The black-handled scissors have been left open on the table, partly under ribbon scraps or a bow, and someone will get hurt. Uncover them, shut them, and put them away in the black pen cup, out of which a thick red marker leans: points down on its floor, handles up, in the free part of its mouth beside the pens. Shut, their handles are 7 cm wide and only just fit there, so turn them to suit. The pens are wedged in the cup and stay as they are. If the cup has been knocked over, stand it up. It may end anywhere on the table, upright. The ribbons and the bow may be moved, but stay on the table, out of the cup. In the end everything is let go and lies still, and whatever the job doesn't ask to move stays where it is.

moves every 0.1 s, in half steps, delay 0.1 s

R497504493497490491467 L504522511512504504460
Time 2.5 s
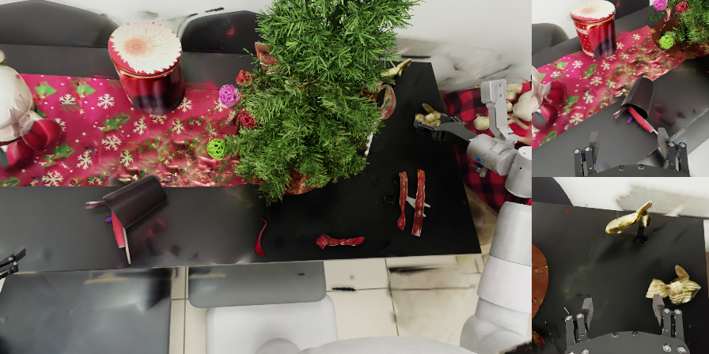C568 R626679362473560576595504531071e631665237 L419644276537557573589500455071e442607165

R496510489497482481467 L511542522521510509460
R497518481495468467478 L517576535532516513463
R492524472490458458494 L523598550544522517482e491570531
R497524467489454452500 L530610557541528521493e477570557
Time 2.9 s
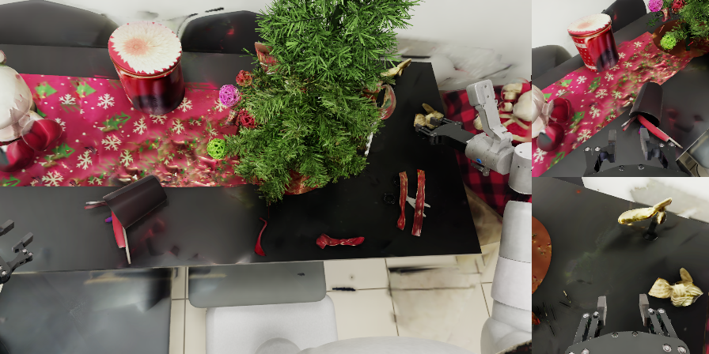C568 R623682359470567568588490547039e640661237 L421656282540546579583518448026e441612168

R497522469492452450500 L528606567541530523500
R499522467496452451500 L528602567530534527500
R497522467496450451500 L526602567521536532500
R493524467497450453500 L520578564515534531500
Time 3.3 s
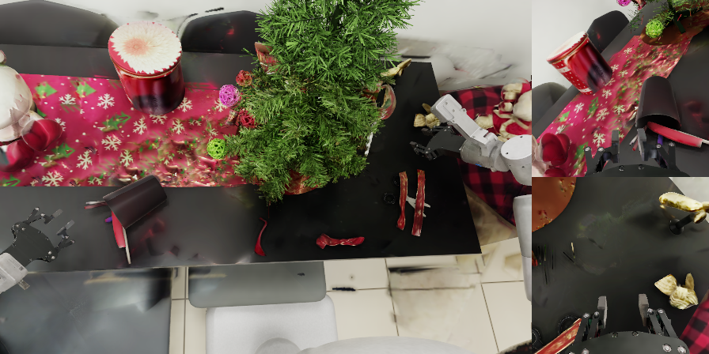C568 R622687352475580554558468575038e654651239 L428678294552534579563547438022e435623184

R493522469499450453500 L513562557510528528500
R493524465501448456500 L509538546507520519500
R493522465502446458500e538450504 L509524536506514511500
R494524461502444460500e538448502 L505512521505508507500e512532526
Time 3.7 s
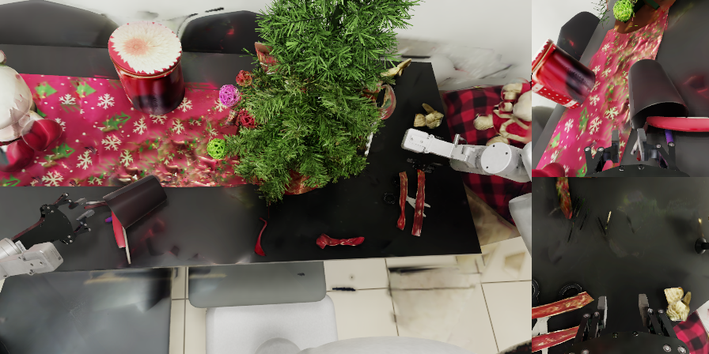C568 R619693344483587546513456589038e662642240 L430691303559540570541560431022e433631200

R498522461502444460500 L502500510
R498522461502442462500 L497496504
R497522457501440466500
R499520455499442467500
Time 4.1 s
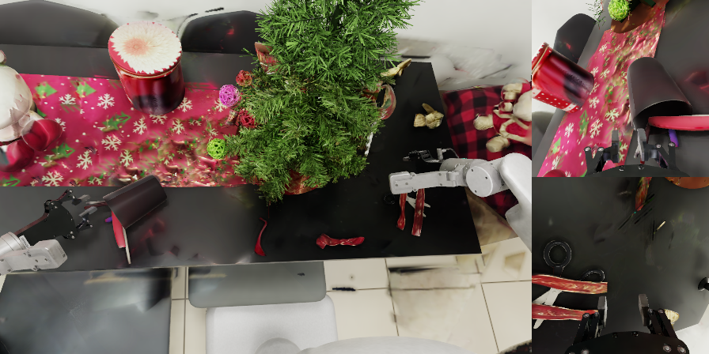C568 R618698336490590542463458583038e667635240 L431692304560540569538562431022e434634203

R499520453497442469500
R499518453494440471500
R501518452494440471500e514468502 Le509514497
R501514452492442470500e511470506 Le509514497
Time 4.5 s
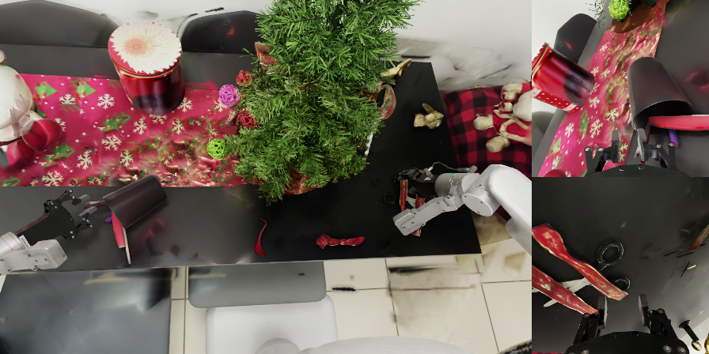C568 R618703326493593535423473558038e670630239 L431692304560540569538562431022e434635203

R503510456492444470500
R502504464492454474500
R499504467491462478500
R497502479494474485500
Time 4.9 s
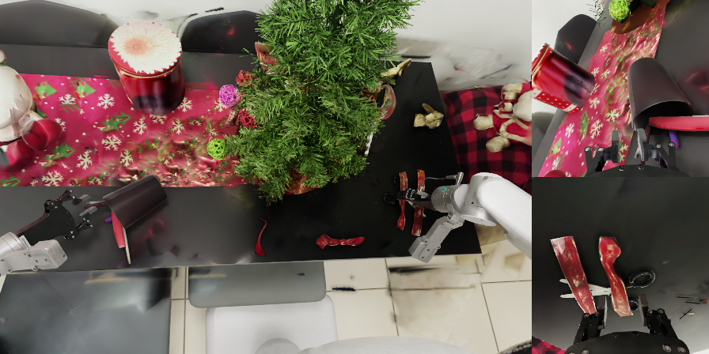C568 R619705317501596528404493526038e671626240 L431692305560539569539562431022e435636203

R496502485496482489500
R497500493499490494500
R496500499e501490506
Re501490506
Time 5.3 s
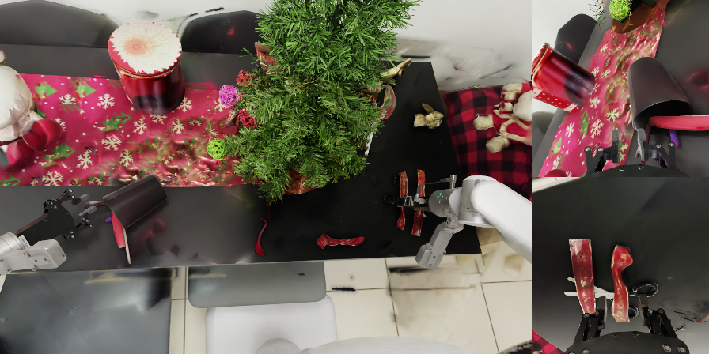C568 R619706314504597525401500516038e671626241 L431692305560539569539562431022e435636203

R500496502
hold
hold
hold
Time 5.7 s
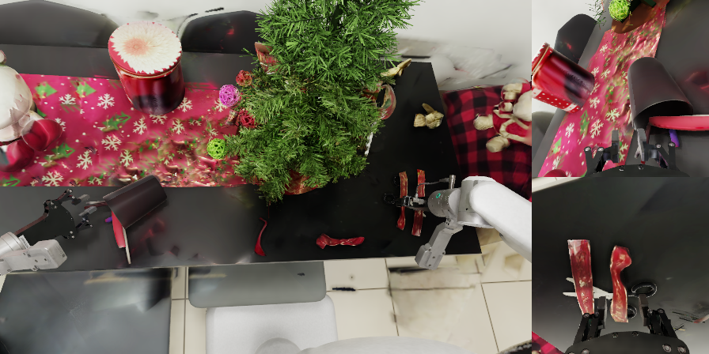C568 R618706314504597526401501515038e671625242 L431692304560539569539562431022e435637203

hold
R505512497500496500495 L507520509496498497500
R511526492500492500495 L514540516493498495500
R512538490 L528536527495500495500
R509542493 L535520534
R501534496 L532508529
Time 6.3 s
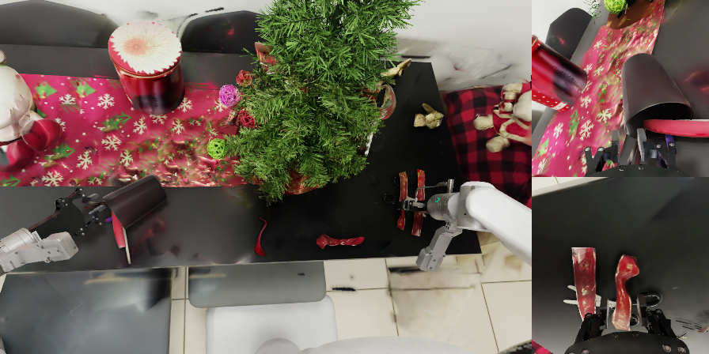C568 R620710313504596527401500512034e671625241 L434698308560541568540558429022e437640207

R499526496 L527504522
R500514498 L514500512
R500506498 L507498505
hold
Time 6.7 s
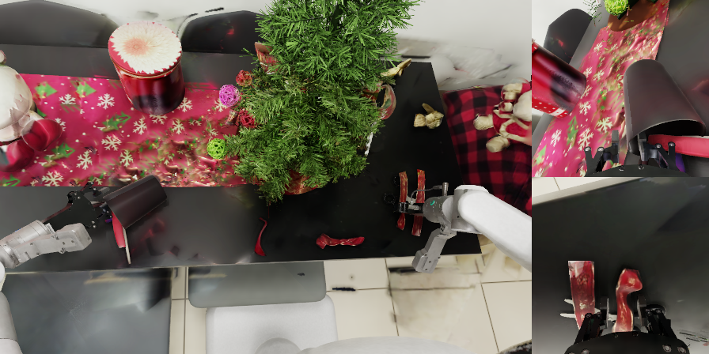C568 R620714313503596526401500512034e671627241 L438699312561541568541558430022e439642208

hold
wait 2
R500506498500500500467 L502498500500500500478
R500508498500500500467 L502498500500500500478
R500504498498500500479 L502476502498500500488
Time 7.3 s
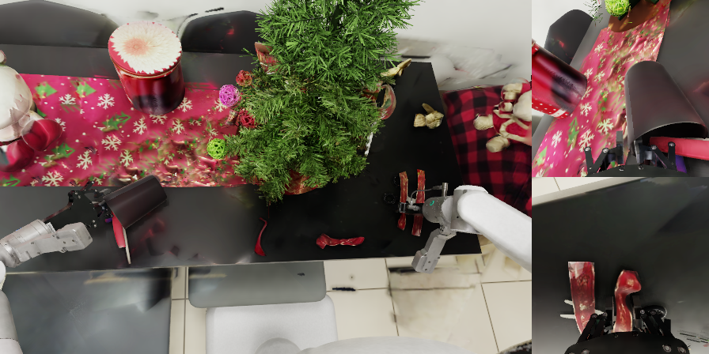C568 R620715313504596526401500512015e671627241 L438699312561540569541558430009e438642208

R500504498498500500493 L503454505496500499500
R500504498500500500495 L530446531474504498500
R500504498 L557452551450508494500
R499480496 L580454559446508506496
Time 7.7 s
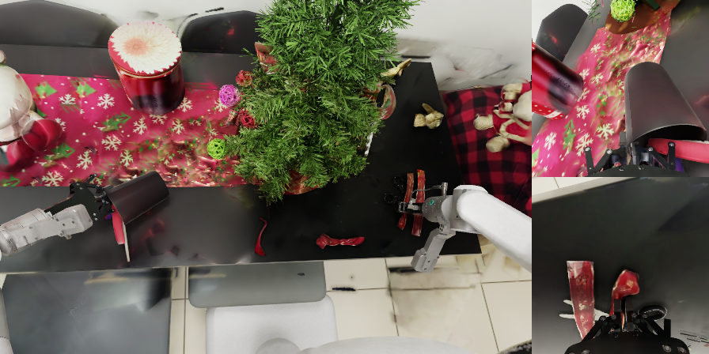C568 R620715314504596527401500512004e671627241 L444692316563552557541540418005e435637211

R497456495 L585466554446504520496
R458440512 L594476533454508537496
R422440522 L599474526466510549496e494468568
R393470524e456530564 L601474512485520556496e495468558
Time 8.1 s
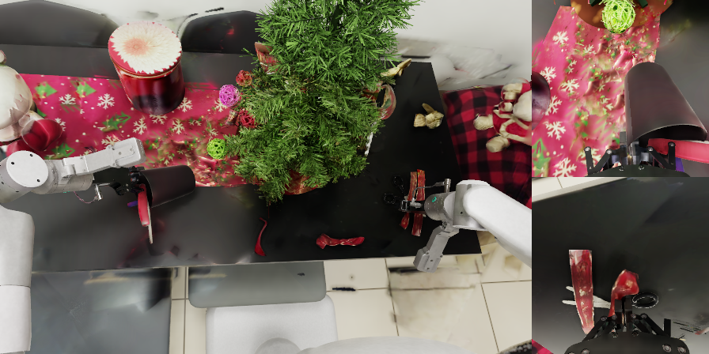C568 R616707313505597525401502513003e669627243 L459690323550580534534518408005e434633222

R391498526e447530571 L597472503499530559496
R426528519 L590474494508538552496
R453546513 L593474490513546547496
R482548501 L581480484509548546496e510476554
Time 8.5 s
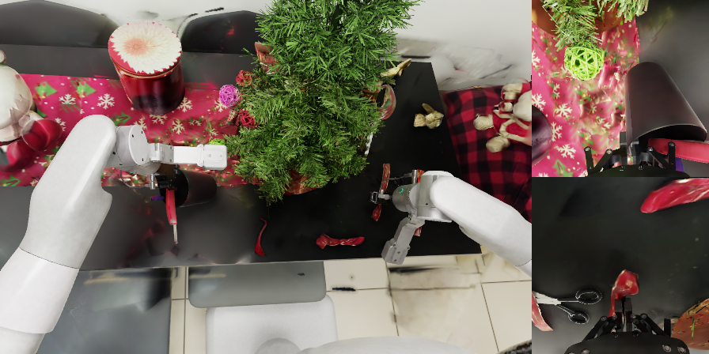C568 R599709317504596527401501512003e661633254 L477686323519595526504525403005e434628234

R490540496e494496513 L578486482505548545496e507440572
R500520498e502484514 L559488471499548546496
R503502505 L547488461495548548496
R504502501 L534488453491546547496
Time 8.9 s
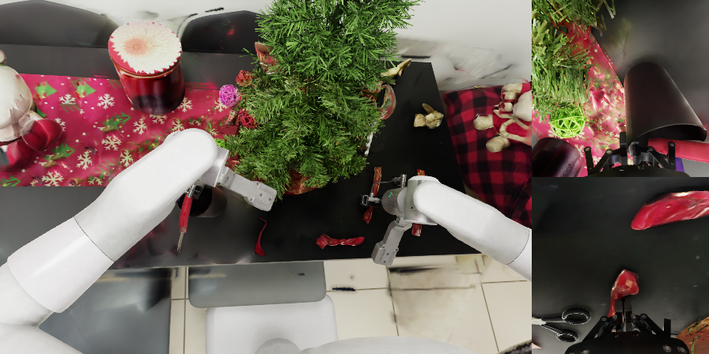C568 R596715317503596526401500511002e659633256 L491685316496597523464520409005e437616247

R504502499 L524488447487544545496
R504504499 L514502460490536537496
R504502499e504480513 L513518470493528529496
R502502498e504476515 L507528481496516516496
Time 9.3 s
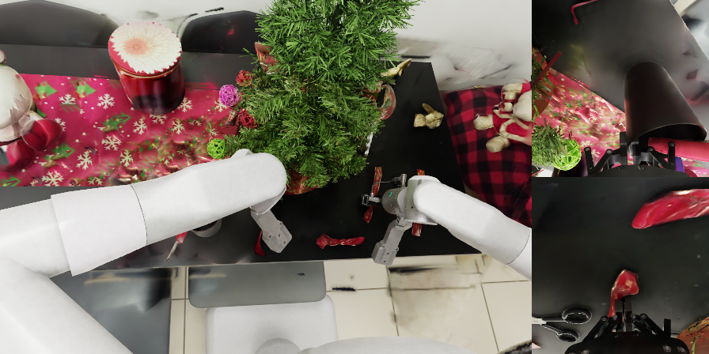C568 R596715317503596527401500512002e659633256 L496686307475595519437499422005e445597262

L503526492499506506496
L500520500e518478513
L500514498e518468513
L495498507
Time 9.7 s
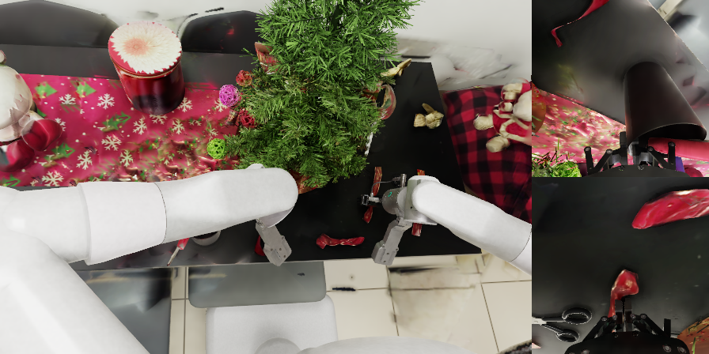C568 R596715317503596526401500512002e660630258 L497691304472594519433495426005e449595266

Re501490506 L497498504
Re501490506
hold
hold
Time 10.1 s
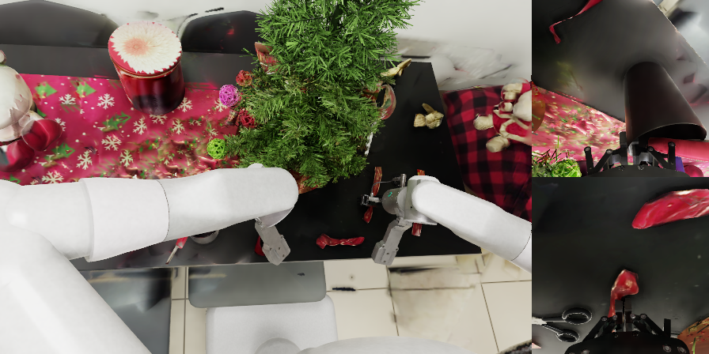C568 R596715317503596526401500512002e660629259 L496690305471594519433495426005e450592267

hold
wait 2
R502494498498500500540 L502498500500500500518
R502488498498500500540 L502498500500500500518
R506470501500500500532 L502472498500500500514
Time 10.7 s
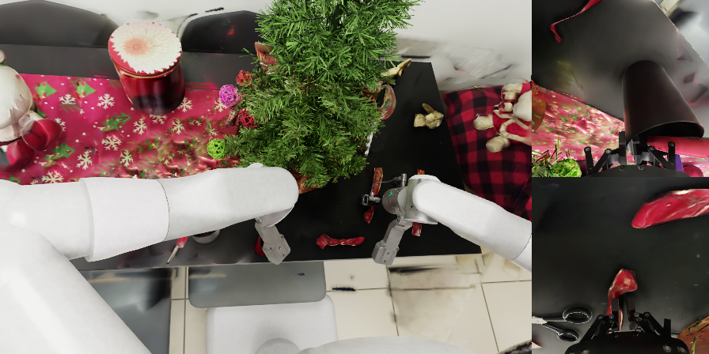C568 R597714317504597526401500512019e660628259 L496690305471594519433495426013e450591266

R507454505502500502513 L507448495e509444495
R553452522503502507500e538450480 L484424501495512495500e480426462
R598458535503506509500e553438458 L452408511493524493500
R633472545504512501500 L408436520486532488500
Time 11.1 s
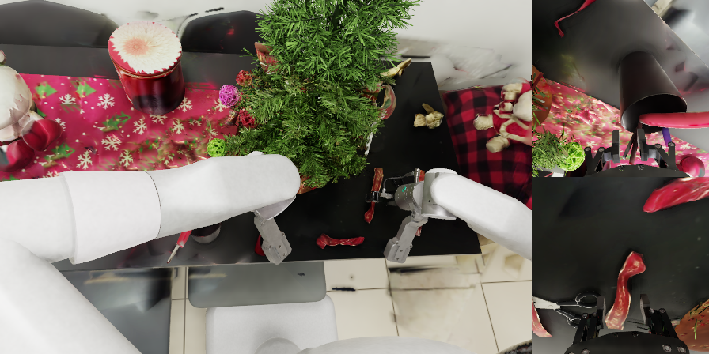C568 R603708318500597525401497512042e665623256 L495679305474595518429494430021e448583262

R633486543503516496500 L381468524480542483500
R612494534501514494500 L366484526480542483500
R595494529501512494500 L366482526480542483500
R563496522501508496500 L385486523482534485500
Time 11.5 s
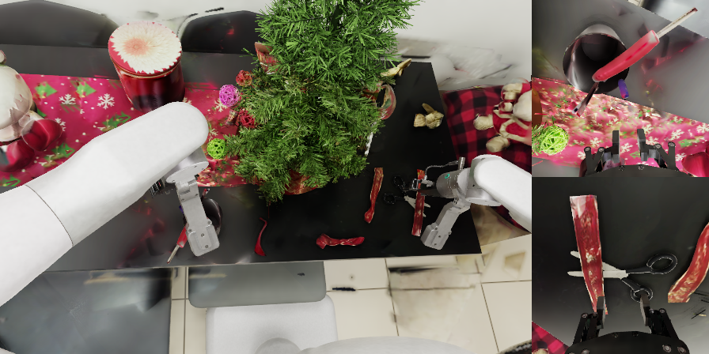C568 R627706325504597525402499521042e671616249 L473672309490599510410495457021e435583245

R548494518500506498500 L402488519486528488500
R521494511 L431492514489520490500
R507494507 L452498509493512495500
R497496504 L477500503496506497500
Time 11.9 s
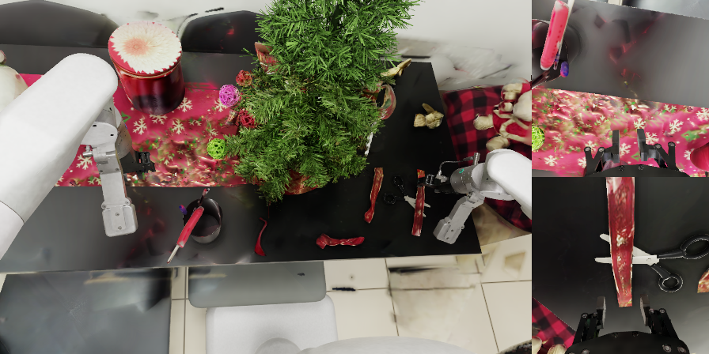C568 R635706327507597524403501525042e672615248 L455669312499600501403499476021e432584241

R497496504 L494502499
R497496504
hold
hold
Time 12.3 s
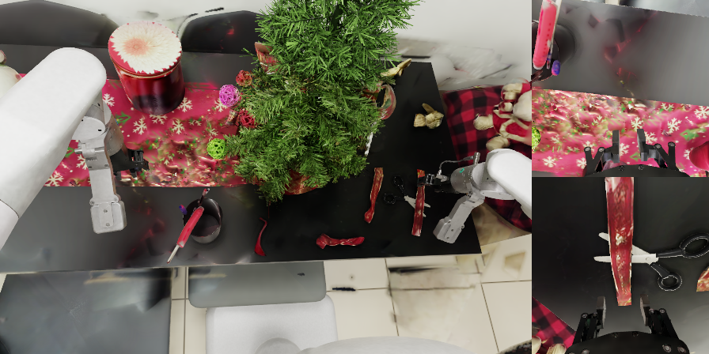C568 R635705328507597525403500525042e672615248 L454670313500600500403500477021e433585241

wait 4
R498516500
R498532500500498500500
R499542494
R499542492498498500500
R499534494
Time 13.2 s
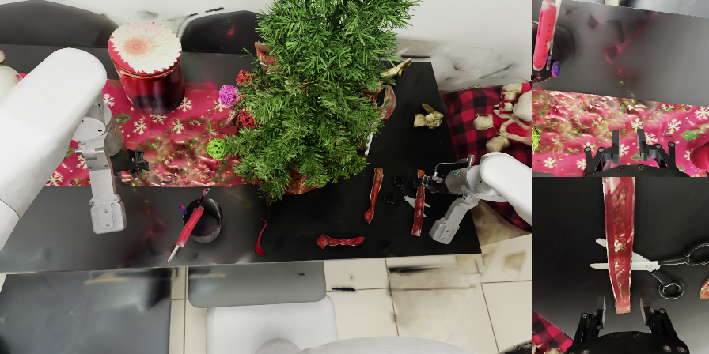C568 R635710328506596526403500523042e671617249 L454670313500600500403500477021e432585241

R499528496
R501516496
R501508496
R500504498
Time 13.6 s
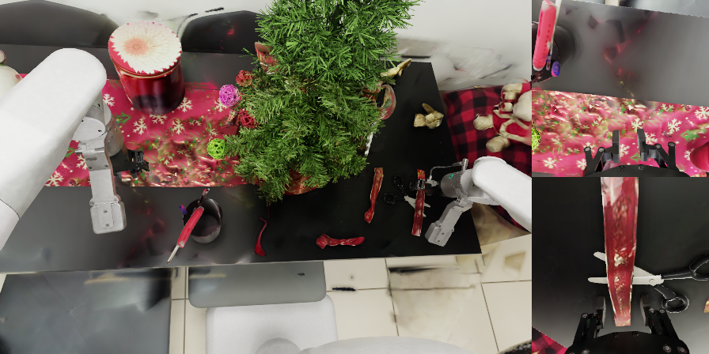C568 R634714328506597525403500523042e670618250 L454670313500600500403500477021e432585241

R500504498
R501504496
R503504496
hold
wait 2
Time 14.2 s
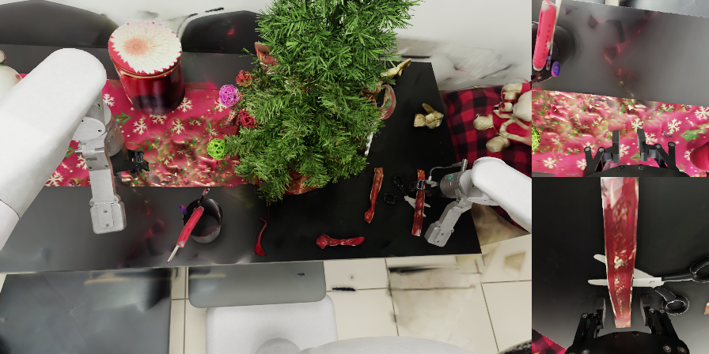C568 R634715328506597525403500523042e670618250 L454670313500600500403500477021e432585241

R500500500500498500460
R500500500500498500460
R500500500500500500471
R500500500500500500481
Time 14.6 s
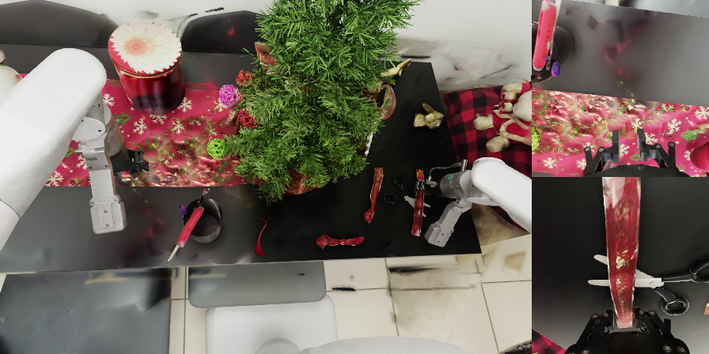C568 R634715328506597525402500522020e670618250 L454670313500600500403500477021e432585241

R500500500500500500481
R500500500500500500481
R502478500
R504456501
R533440511502494500490
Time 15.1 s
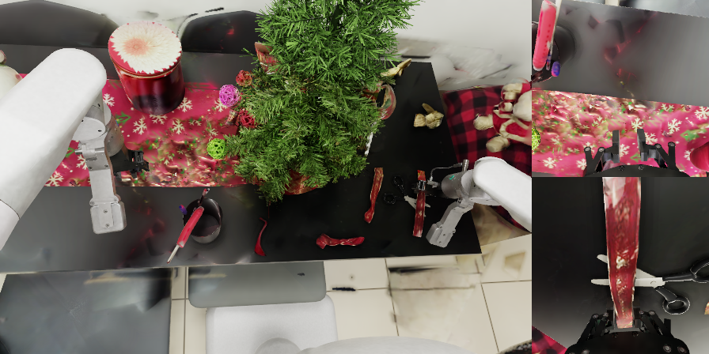C568 R635713327506597524403501523020e671617249 L454670313500600500403500477021e432585241

R562436518502488500490
R584470521502488498490
R588504522502490498490
R559534509
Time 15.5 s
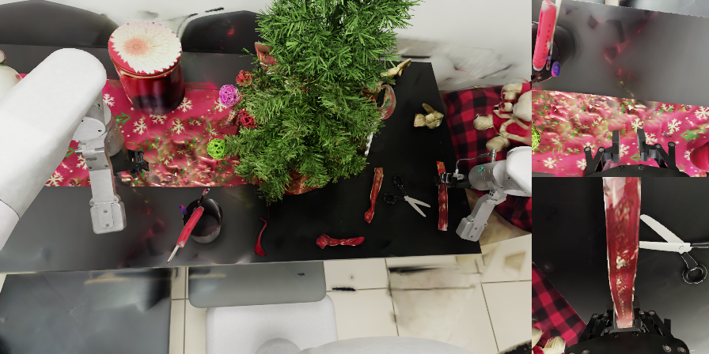C568 R647705330504597526401500514020e674613245 L454670313500600500403500477021e432585241

R534550501500498500490
R508548499
R503538496
R496518499
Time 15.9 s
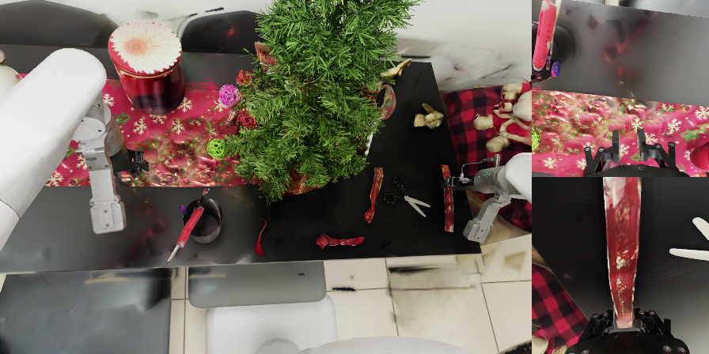C568 R654713331503596526401500512020e673614245 L454670313500600500403500477021e432585241

R496506499
hold
hold
R498500500500500500533
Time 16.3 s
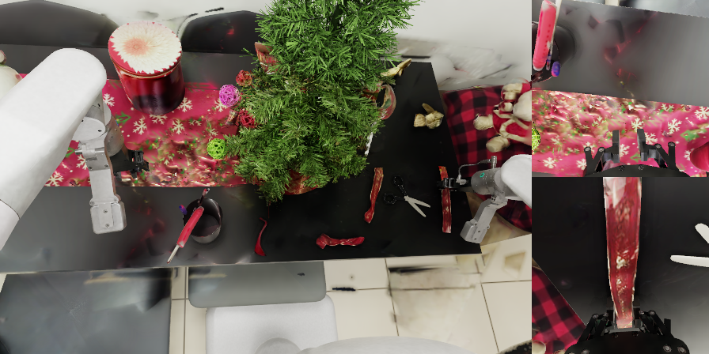C568 R653714331503597526401500512020e673615246 L454670313500600500403500477021e432585241

R500498500500500500533
R498474500500502500527
R496450501500502502509
R481440505502524512500
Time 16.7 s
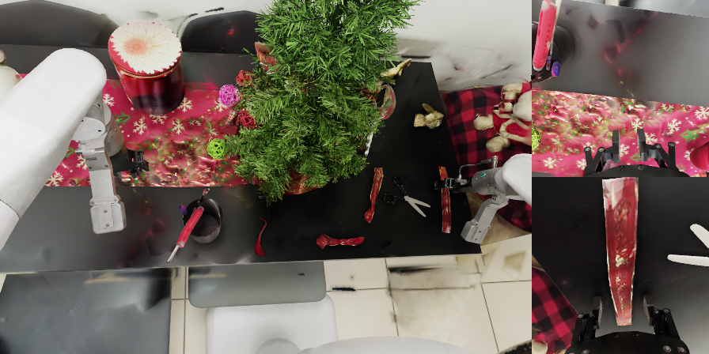C568 R653712330503597525401500513051e673614245 L454670313500600500403500477021e432585241

R469444503503548523500
R462464500500556526500
R462480498498558526500
R458492496496558526500
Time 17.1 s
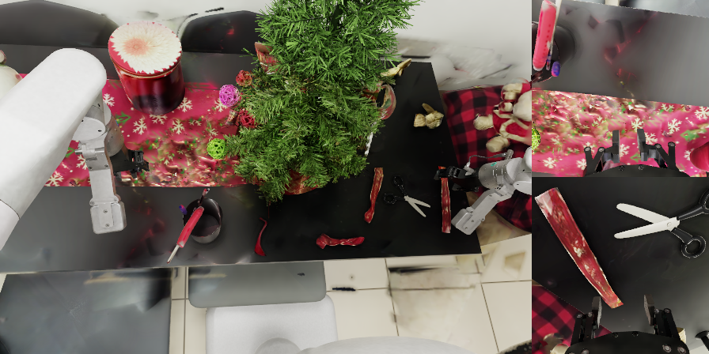C568 R645703331495597525416482551051e674612243 L454670313500600500403500477021e432585241

R458496494494558525500
R458498494492558523500
R456500495490558523500
R452500497490558525500
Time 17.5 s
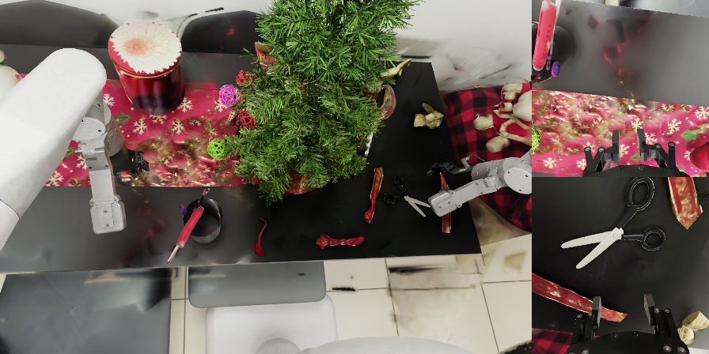C568 R637702330488596524451474583051e674613243 L454670313500600500403500477021e432585241

R452500497488558524500
R454500495486558524500
R452498495486558524500
R452498497486558522500e491528503
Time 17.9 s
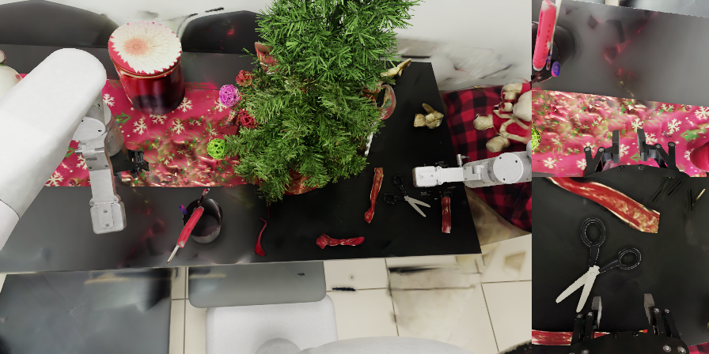C568 R629702329482596521491477597051e673616245 L454670313500600500403500477021e432585241

R452498497484558522500e490532502
R450502494482556522500
R454502495483554520500
R460512498485544516500
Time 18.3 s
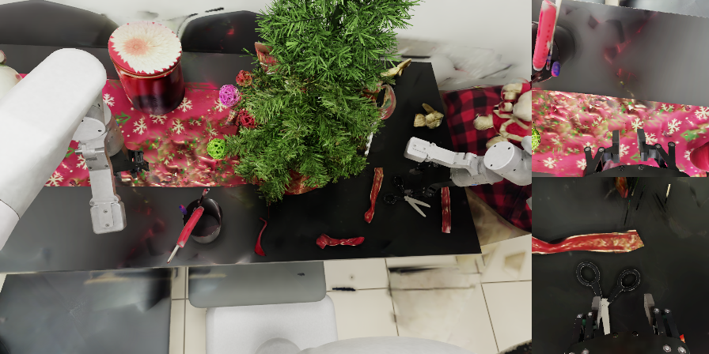C568 R620702329476595519536490593051e671621246 L454670313500600500403500477021e432585241

R468526495488534512500
R482534497493518507500
R494536497497504504500
R500522500
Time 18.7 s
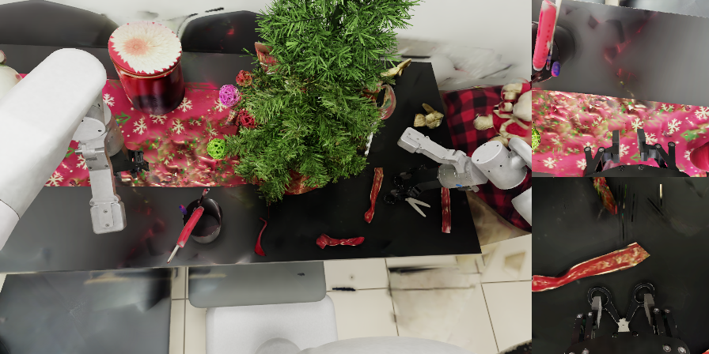C568 R615707328473595518555500584051e668626247 L454670313500600500403500477021e432585241

R500508498
hold
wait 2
R500512500
R502524498
